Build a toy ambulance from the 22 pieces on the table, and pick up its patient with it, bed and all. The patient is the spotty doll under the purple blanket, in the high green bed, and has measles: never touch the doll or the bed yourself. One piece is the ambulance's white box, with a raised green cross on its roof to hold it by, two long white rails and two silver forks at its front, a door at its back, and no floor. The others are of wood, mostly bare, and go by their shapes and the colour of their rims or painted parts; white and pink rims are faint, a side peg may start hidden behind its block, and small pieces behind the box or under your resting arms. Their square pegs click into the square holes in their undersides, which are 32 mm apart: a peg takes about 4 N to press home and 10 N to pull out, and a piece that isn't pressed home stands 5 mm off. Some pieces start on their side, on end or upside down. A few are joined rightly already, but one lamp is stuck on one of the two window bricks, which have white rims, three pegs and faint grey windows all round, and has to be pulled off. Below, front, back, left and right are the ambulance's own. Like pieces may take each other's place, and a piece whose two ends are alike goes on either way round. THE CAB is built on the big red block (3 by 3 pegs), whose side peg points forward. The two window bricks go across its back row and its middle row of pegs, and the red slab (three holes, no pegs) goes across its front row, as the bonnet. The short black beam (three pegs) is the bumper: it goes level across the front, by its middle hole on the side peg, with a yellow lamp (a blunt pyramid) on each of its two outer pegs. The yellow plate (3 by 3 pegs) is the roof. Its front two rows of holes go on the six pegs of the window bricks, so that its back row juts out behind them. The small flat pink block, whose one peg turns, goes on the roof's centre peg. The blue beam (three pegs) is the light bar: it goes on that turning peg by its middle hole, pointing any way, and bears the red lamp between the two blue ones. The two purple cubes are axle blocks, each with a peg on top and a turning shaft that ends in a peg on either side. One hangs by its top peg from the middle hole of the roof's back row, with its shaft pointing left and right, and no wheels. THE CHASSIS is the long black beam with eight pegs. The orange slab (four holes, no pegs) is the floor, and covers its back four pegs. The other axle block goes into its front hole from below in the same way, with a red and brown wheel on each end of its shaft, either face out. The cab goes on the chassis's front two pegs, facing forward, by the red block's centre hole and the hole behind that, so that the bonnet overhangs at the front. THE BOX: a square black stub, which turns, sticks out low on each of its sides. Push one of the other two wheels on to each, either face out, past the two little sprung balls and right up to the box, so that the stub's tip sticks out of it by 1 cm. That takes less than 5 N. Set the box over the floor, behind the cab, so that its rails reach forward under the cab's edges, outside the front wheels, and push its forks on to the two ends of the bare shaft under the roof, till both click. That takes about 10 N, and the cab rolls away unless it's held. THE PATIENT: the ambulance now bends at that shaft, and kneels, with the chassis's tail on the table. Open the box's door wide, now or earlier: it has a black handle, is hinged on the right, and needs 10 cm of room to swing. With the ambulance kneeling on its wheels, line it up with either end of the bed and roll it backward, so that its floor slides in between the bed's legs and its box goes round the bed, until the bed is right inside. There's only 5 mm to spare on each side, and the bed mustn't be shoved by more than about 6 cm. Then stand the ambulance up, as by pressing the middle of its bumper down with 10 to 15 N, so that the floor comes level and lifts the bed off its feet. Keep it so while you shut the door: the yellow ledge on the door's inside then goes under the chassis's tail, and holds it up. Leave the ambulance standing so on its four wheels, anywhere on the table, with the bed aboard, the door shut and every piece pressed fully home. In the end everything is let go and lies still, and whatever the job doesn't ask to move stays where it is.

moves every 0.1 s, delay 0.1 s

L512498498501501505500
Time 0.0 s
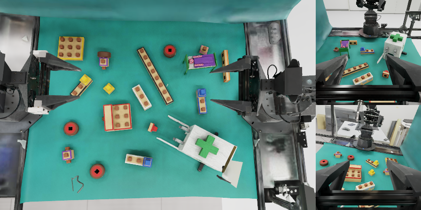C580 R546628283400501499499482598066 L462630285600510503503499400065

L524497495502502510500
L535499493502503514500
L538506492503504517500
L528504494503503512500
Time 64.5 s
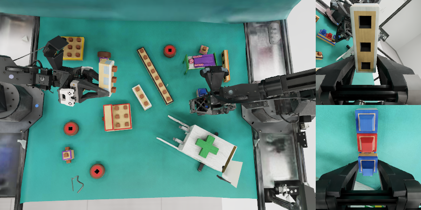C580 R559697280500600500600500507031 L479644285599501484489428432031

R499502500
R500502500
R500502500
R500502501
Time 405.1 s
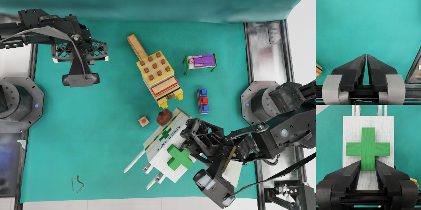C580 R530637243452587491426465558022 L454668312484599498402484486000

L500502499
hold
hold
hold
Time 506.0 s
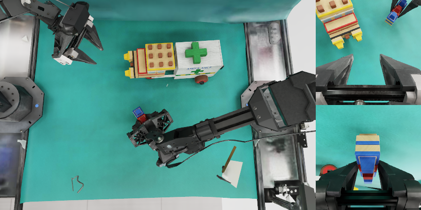C580 R502694270471586542418500443030 L468653313560575473468492406045

R500502499
R500502499
R501503499
R500503500
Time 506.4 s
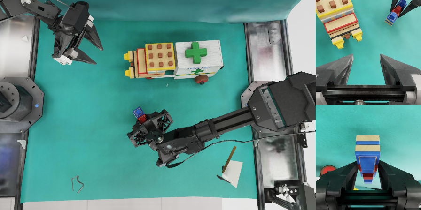C580 R502694270471586542418500443030 L468653313560575473468492406045

R500504500
R500505501
R500505501
R501504501
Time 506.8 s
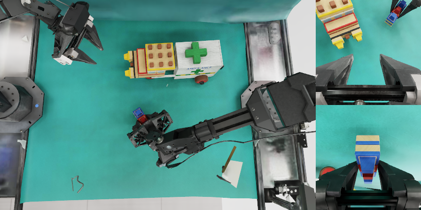C580 R502695270471586542418500443030 L468653313560575473468492406045

R501503501
R501504501
R502505501500500498490
R503506501
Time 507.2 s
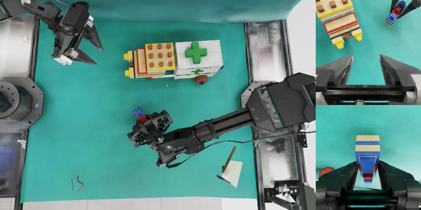C580 R502696270471586542418500443030 L468653313560575473468492406045

R503507501
R502507500
R503507500
R504507501
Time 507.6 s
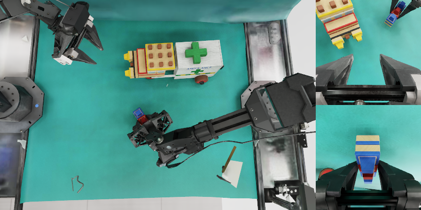C580 R502697270471586542418500443030 L468653313560575473468492406045

R504507501500501498490
R503506501
R504507502
R504506501
R504506501
R504507501
R504507501
R504507501
R504507501
R504507501
R504507500
R504506501
R504507500
R504507502
R504506501
R498496498499500501490
R492486495499499504490
R492477497499500504490
R493467500498501504490
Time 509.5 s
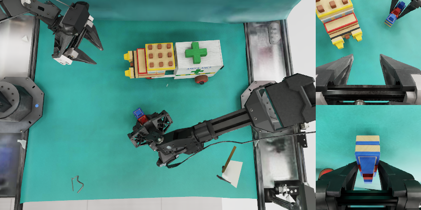C580 R502697269471586542418500443030 L468653313560575473468492406045

R492456506498502505490
R490450512498503506490
R489445523498507507490
R489440532498509508490
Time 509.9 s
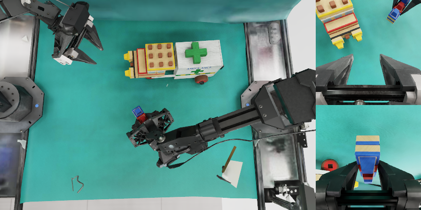C580 R501685272470585542416498445030 L468653313560575473468492406045

R491437537498510509490
R493435540498510510490
R498435539498510510490
R501436539498510509490
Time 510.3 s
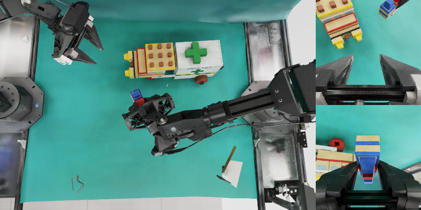C580 R500668284469584545411491455030 L468653313560575473468492406045

R505439541498511508490
R508441545499511507490
R511455544499511504490
R513467544499511501490
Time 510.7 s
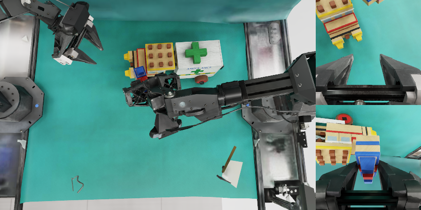C580 R503653298471583548407487467030 L468653313560575473468492406045

R513475540499511499490
R514483540499511497490
R515488539499511496490
R514492537499510496490
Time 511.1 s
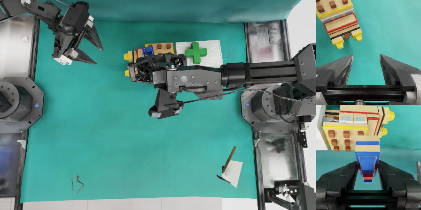C580 R509650310483585551402493479030 L468653313560575473468492406045

R508494525500506498490
R506500518499504498490
R506505513499503498490
R507508513499504497490
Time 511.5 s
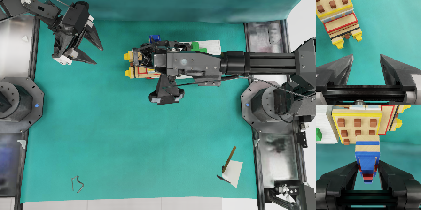C580 R512650317489585551401496485030 L468653313560575473468492406045

R507509514499504497490
R508510512499503497490
R507508510500502497490
R506507509500502498490
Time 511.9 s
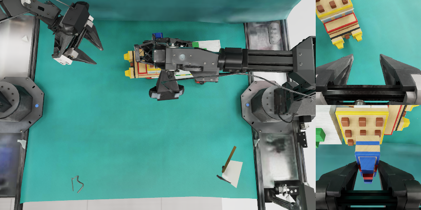C580 R514652320493586551401499489030 L468653313560575473468492406045

R504505508
R503506507
R502508506
R501508505
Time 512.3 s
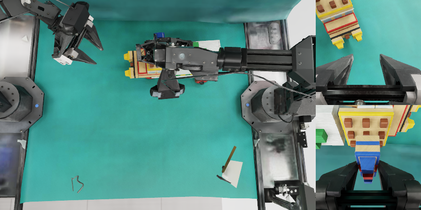C580 R515654321494586551401500489030 L468653313560575473468492406045

R501505505
R501502505
R500500505
R500500505
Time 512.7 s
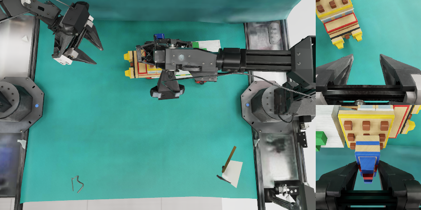C580 R515655321495586551401500489030 L468653313560575473468492406045

R500500505
R501500503
R500500502
hold
hold
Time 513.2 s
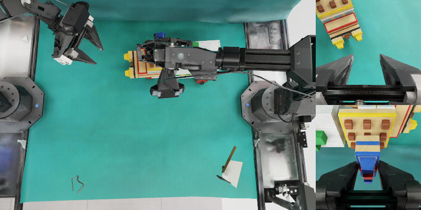C580 R515656322495586551401500490030 L468653313560575473468492406045

hold
R501496501
R503494502500501502490
R502498502
R502501501500501500490
R501504499
R502504500
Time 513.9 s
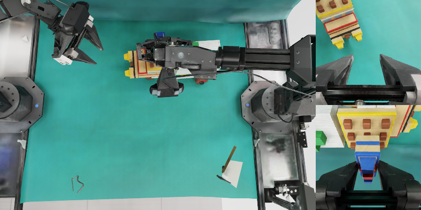C580 R516656322495586551400499491030 L468653313560575473468492406045

R501505499
R501507499
R501508499
R502508500
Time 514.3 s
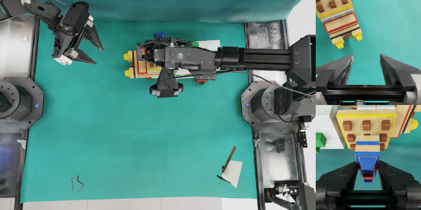C580 R515657322495586551400499491030 L468653313560575473468492406045

R502506500
R502504500
R501502499
hold
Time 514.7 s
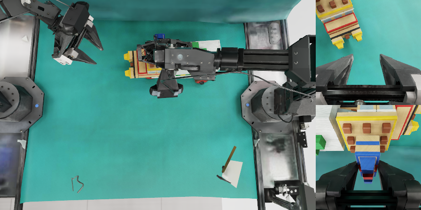C580 R516659322495586551400500491030 L468653313560575473468492406045

hold
R501502499
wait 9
R501501499
R501502499
hold
R500501500
R500501500
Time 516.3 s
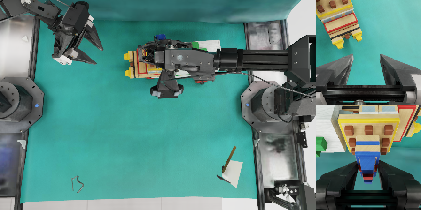C580 R516660322496586551400500492030 L468653313560575473468492406045

R499501500
R500502500
R500503499
R500503499
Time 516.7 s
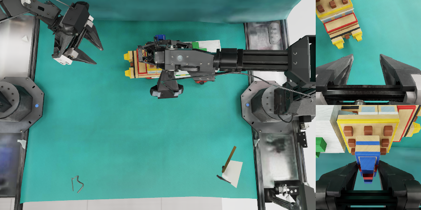C580 R516660322496586551400500491030 L468653313560575473468492406045

R499503499
R499504500
R499504500
R500503500
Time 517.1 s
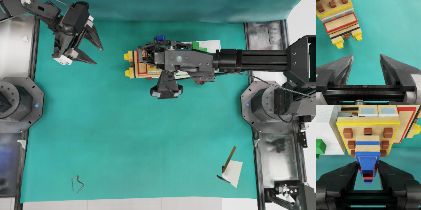C580 R516661322496586551400500492030 L468653313560575473468492406045

R500504499500499499490
R501505499
R500505500
R501506499499500499490
R501506498
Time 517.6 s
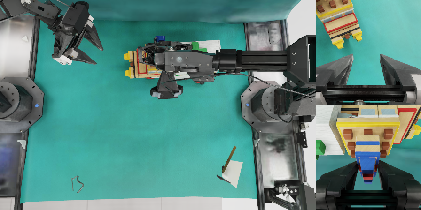C580 R516662322495586551400500491030 L468653313560575473468492406045

R501507498
R502508499499500498490
R502508498
R502508497
